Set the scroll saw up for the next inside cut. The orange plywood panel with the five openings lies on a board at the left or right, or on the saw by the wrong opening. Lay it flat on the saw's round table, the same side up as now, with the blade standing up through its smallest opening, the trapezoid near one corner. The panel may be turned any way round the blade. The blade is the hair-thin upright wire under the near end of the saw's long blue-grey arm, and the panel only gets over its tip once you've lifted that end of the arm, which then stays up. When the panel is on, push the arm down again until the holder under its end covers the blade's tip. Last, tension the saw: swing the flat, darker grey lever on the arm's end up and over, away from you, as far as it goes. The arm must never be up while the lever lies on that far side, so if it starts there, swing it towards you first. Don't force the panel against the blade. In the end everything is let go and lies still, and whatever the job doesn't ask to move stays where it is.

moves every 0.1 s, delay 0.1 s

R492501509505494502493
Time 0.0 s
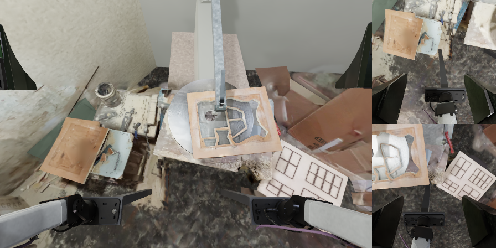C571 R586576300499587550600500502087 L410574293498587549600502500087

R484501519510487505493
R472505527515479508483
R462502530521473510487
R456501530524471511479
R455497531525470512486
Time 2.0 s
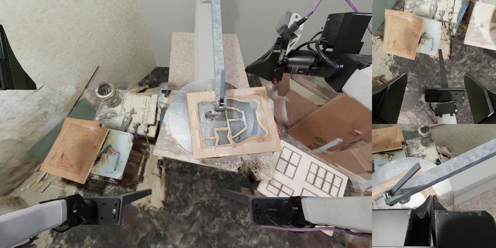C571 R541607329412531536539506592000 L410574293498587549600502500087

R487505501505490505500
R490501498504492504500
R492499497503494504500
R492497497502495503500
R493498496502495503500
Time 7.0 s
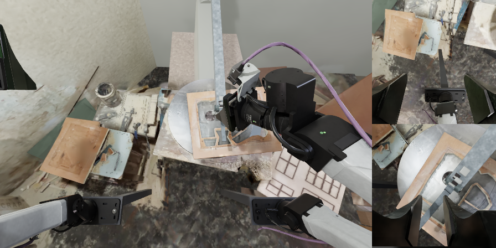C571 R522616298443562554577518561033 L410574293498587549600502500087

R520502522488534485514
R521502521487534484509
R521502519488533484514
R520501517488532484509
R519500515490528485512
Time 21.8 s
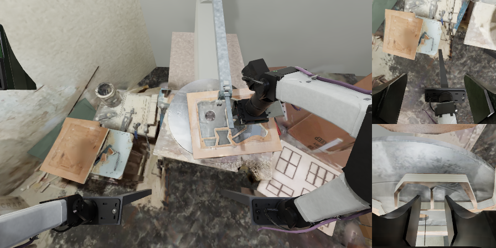C571 R544652307502600500512500401019 L410574294498587549600502500087

R500500500500500500482
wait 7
R501493496498500499496
R502488493497500499496
R502472492496500499496
R503456490495500499496
R502446493497500499496
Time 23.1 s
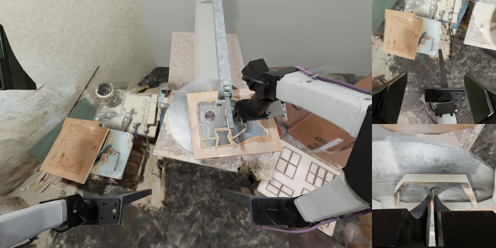C571 R545651306502600498512497401005 L410574294498587549600502500087

R500441499
R499445502504500501496
R499452502504500501496
R500462500504500501496
R500467500503500501496
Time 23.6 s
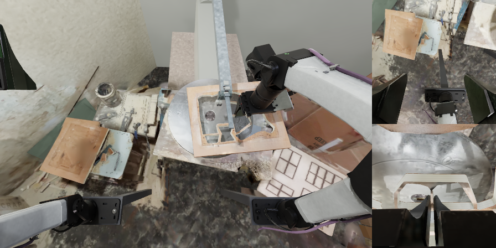C571 R544640307503600496512496401005 L410574294498587549600502500087

R500471501504500501496
R499472502504500501496
R499473502505500501496
R499473502505500501496
R499474502505500501496
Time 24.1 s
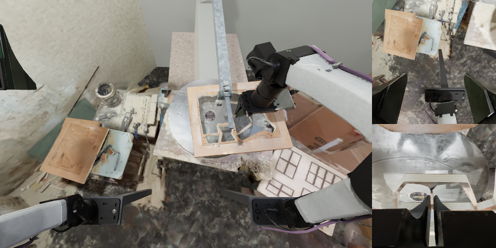C571 R545639307503600495512495401005 L410574294498587549600502500087

R499474502505500501496
R499477502505500501496
R500485501
R500496499
R500502499
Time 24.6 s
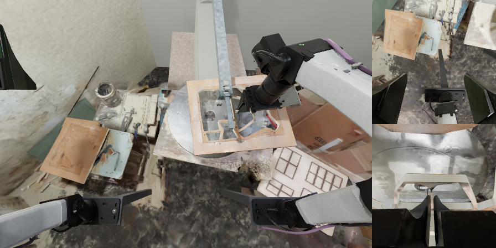C571 R544631307501600500512500401005 L410574294498587549600502500087

R500503500
R500503501
R500503501
R500503501
R500503501
R500503501
R500503501
R500503501
R500503501
R502502514499499500496
R505502527
R507501541
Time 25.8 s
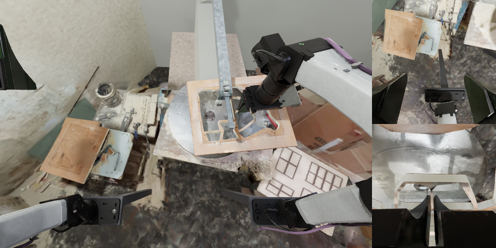C571 R544631309502600500512500401005 L410574294498587549600502500087

R510501544
R512501537
R511501530497498500496
R510502520496498499496
R509502515496499500496
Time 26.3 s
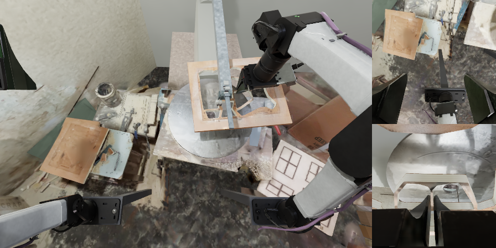C571 R545631327501600503511503401005 L410574294498587549600502500087

R508502508496499500496
R508502504497499500496
R507502500497499500496
R506502498497499500496
R505503499497499500496
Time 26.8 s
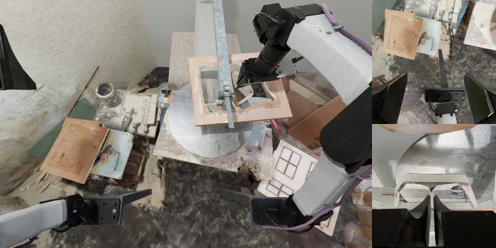C571 R545631331501600503512503401005 L410574294498587549600502500087

R505503499497500500496
R505503499
R505503499497500500496
R505502499
R503501499
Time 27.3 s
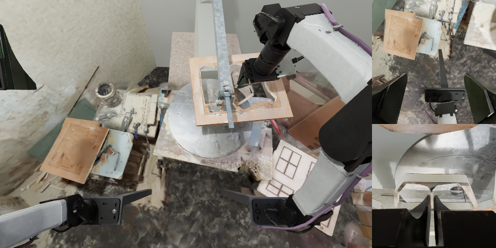C571 R547632331502600501512501401005 L410574294498587549600502500087

R501500498
hold
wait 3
R499502502501499500496
R499505504502499500496
R498514506
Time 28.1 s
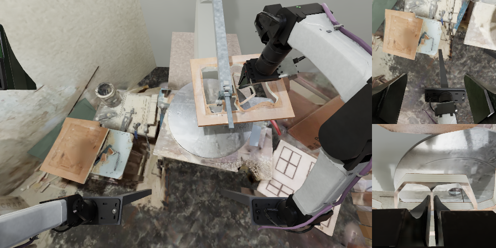C571 R547632331502600500512500401005 L410574294498587549600502500087

R498523507503500500496
R498532507503500500496
R498538505
R498538506
R497537507504500501496
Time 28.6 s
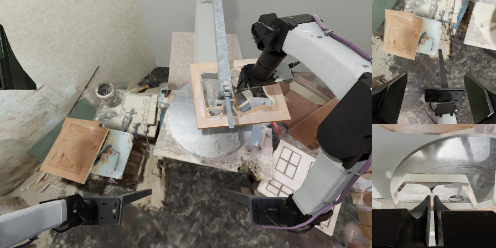C571 R547639331502600499512499401005 L410574294498587549600502500087

R498533506504500501496
R498530505503500501496
R498524504
R498521503502500500496
R499516502
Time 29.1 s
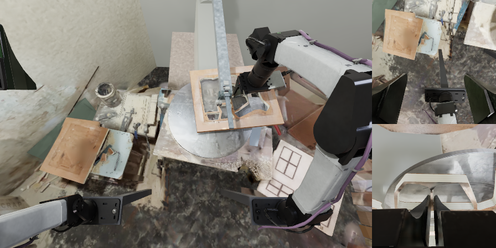C571 R547649331502600500512499401005 L410574294498587549600502500087

R499514501
R499512500
R499510500
R499509500
R499509500
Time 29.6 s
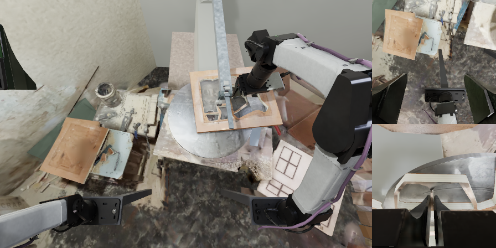C571 R547651331502600500512500401005 L410574294498587549600502500087

R499507500
R499504501
R499501502
hold
hold
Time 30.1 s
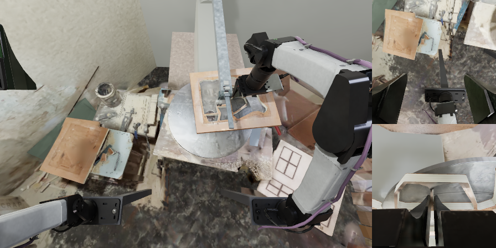C571 R547652331502600501512501401005 L410574294498587549600502500087

hold
R500500500
R500498500
R500497499499500500526
R500496499499500500526
R501480495498500500520
R501464491496500499500
R506454492498493496500
R511449493500486493500
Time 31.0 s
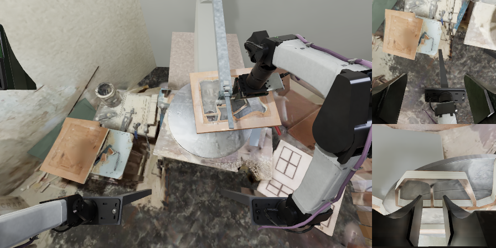C571 R547648332502600500513500401029 L410574294498587549600502500087

R519450491502477489500
R525451491504471485500
R528454490504468484500
R529457489504467483500
R528459491506466483500
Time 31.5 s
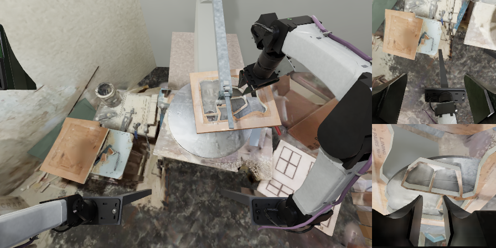C571 R552637331512599508542502409029 L410574294498587549600502500087

R528459495509466483500
R527460496511466484500
R526463497513467485500
R522467500514467486500
R519469504515467486500
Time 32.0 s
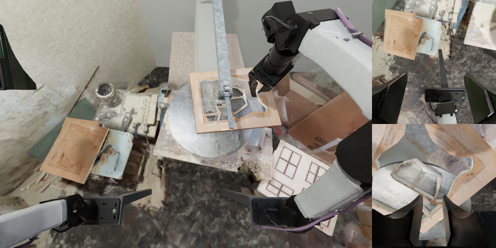C571 R559628328519595524575502433029 L410574294498587549600502500087

R514470507517468488500
R510470508519468489500
R505469508520468492500
R500467509522468495500
R494467510522467497500
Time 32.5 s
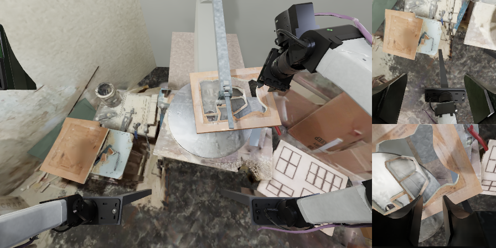C571 R561623326515589543593502463029 L410574294498587549600502500087

R488467509522467499500
R485468510522467500500
R483469509523466500500
R482469509523466500500
R482468509523466501500
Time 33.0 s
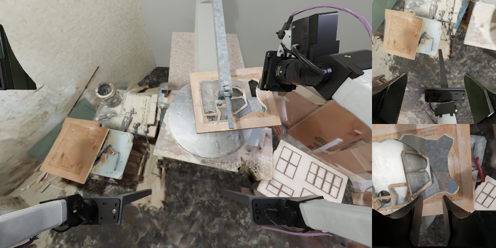C571 R558618324495580560600505502029 L410574294498587549600502500087

R481467509524466502500
R479467506524466502500
R478467504523465506500
R476465503522465510500
R478465502521465513490
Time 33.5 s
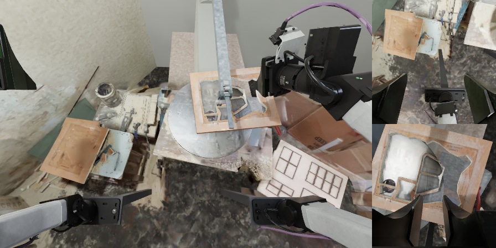C571 R552613322467568566592505540029 L410574294498587549600502500087

R477466500521465514490
R476465497521464514488
R476465496521464514494
R474464495520464514492
R473465495519465514495
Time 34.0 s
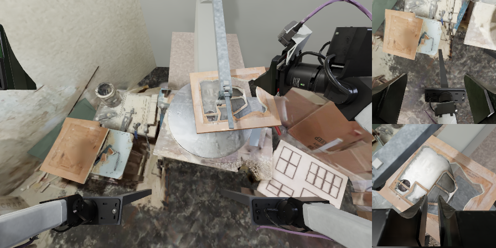C571 R548607320435550557570510571014 L410574294498587549600502500087

R473468496518465514494
R475468497519466515500
R481472500516472513492
R487478502513477511495
R488481502509485507500
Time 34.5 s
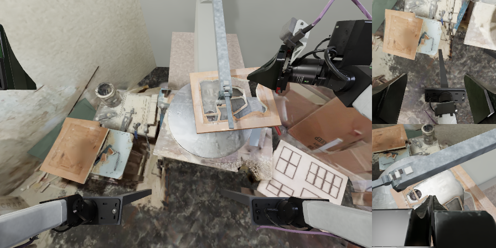C571 R540602320411531534538506592000 L410574294498587549600502500087

R487483500507491505500
R486485496504494504500
R485486496504495504500
R487486496504495504500
R490487497503496504500
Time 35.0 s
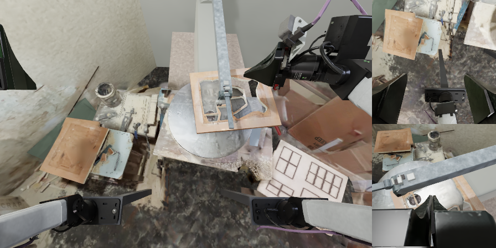C571 R538601321409528531533504594000 L410574294498587549600502500087

R494488496503497503500
R494489496502497503500
R494489496502497503500
R494489496503497503500
R495489496503497503500
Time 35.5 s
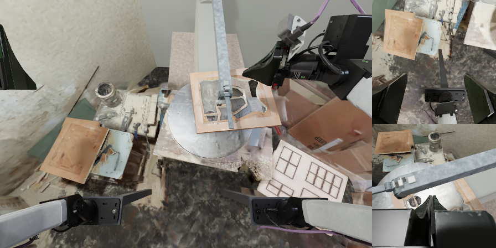C571 R537601321409527530532504595000 L410574294498587549600502500087

R496491497503497502500
R498493497
R499495498
R500496499
R500497500
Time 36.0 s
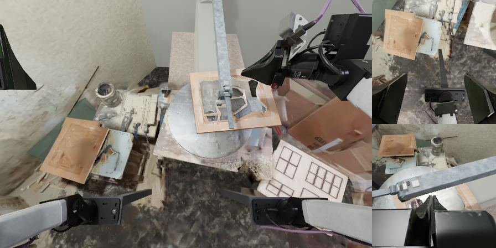C571 R536599320407524528530503595000 L410574294498587549600502500087

hold
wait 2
R491499507500502500500
R480498513501503500500
R472499517501503500500
R471503519501504499500
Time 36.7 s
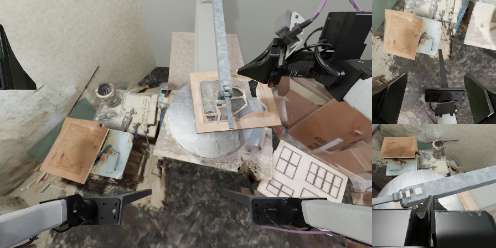C571 R531597320406523526527501596000 L410574294498587549600502500087

R478513519500505499500
R484522520500505499500
R493536517498506498500
R500546512497506498500
R503551508497506498500
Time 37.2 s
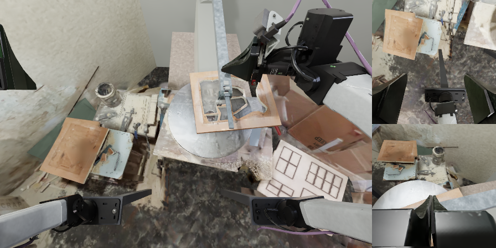C571 R522599321405521525525497597000 L410574294498587549600502500087

R503550507498506498500
R503549507498505498500
R504559504494506497500
R505567500489506496500
R506572497484507495500
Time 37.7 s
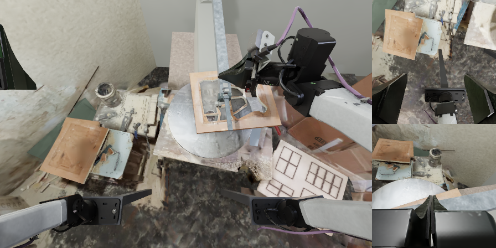C571 R521608321405516525524490597000 L410574294498587549600502500087

R507561498484507495500
R507548500486507495500
R507540501487507496500
R507538501488507496500
R507538501487507496500
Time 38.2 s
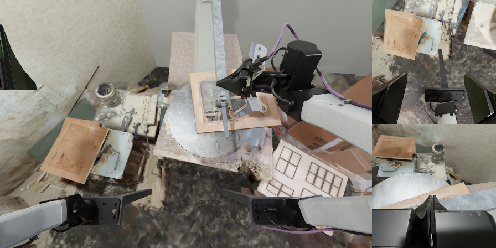C571 R521614320405517525524492597000 L410574294498587549600502500087

R507538501487507495500
R507535501488507495500
R507527502491506496500
R529512491495504496500
R549500478498501498500
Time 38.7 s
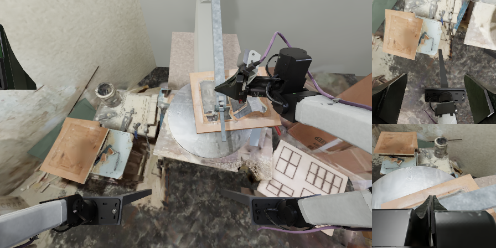C571 R521621319406521525525499597000 L410574294498587549600502500087

R553500462498502498500
R542499448499501500500
R513499435504496502500
R497492434511493504500
R492488441514492505500
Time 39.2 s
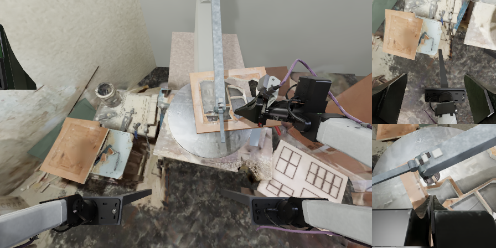C571 R539633301410532530536512593000 L410574294498587549600502500087

R492486451515493505500
R492481469517493505500
R493479479518493505500
R493476491518493505500
R493475497517493505500
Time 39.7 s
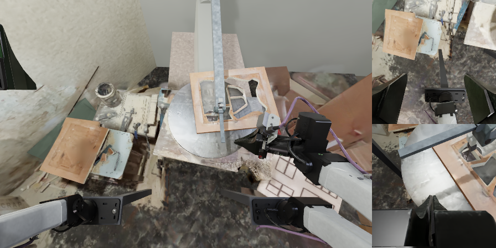C571 R538639279410533529535514593000 L410574294498587549600502500087

R493473503516493506500
R493472506516493506500
R493472508516493506500
R493471508516493506500
R493471508516493506500
R493471509516493506500
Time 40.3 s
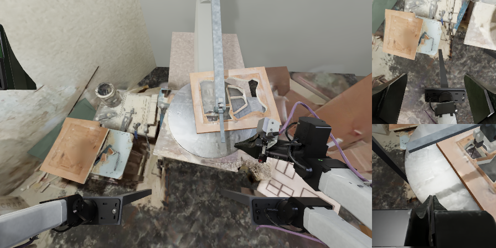C571 R538639277410533529535513593000 L410574294498587549600502500087

R493473508515494506500
R494478506511494505500
R495484503507496504500
R497490502504497503500
R499492502502498501500
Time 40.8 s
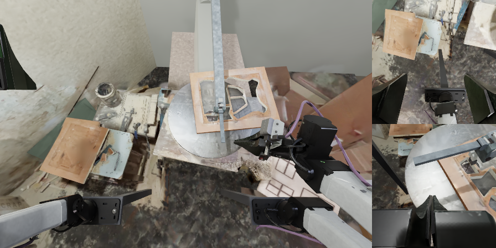C571 R537634279408526528530503595000 L410574294498587549600502500087

R500496502
R500498502
R501503498
R501505496496501500500
R501504497497501500500
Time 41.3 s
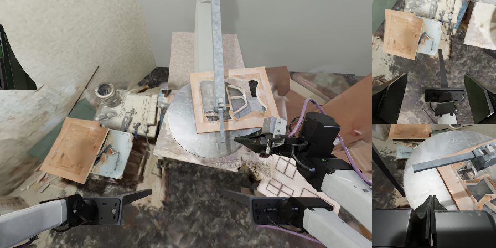C571 R537632280407524528529500596000 L410574294498587549600502500087

R500504497
R500503498
R500503498
R500503498
R500503498
R500503498
R491505506501503500500
R482507514505506501500
R473509516504505500500
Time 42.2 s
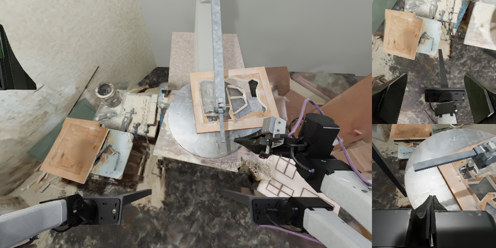C571 R536633279407524528529502596000 L410574294498587549600502500087

R471505519504505500500
R475499519505504500500
R479496516506503500500
R489486509501503498500
R497475502496503497500
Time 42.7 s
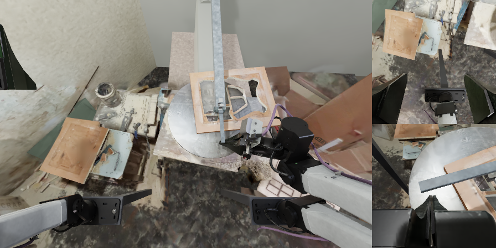C571 R525638279407526524527507596000 L410574294498587549600502500087

R500456511498503498500
R499448518500502499500
R499451527500501499500
R498451533502500500500
R498454541505500500500
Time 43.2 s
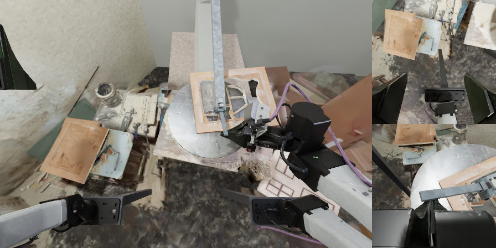C571 R524620285408527527530507595000 L410574294498587549600502500087

R497459546506499501500
R497469550506498501500
R497476553507497501500
R497485556507497501500
R498492558508498500500
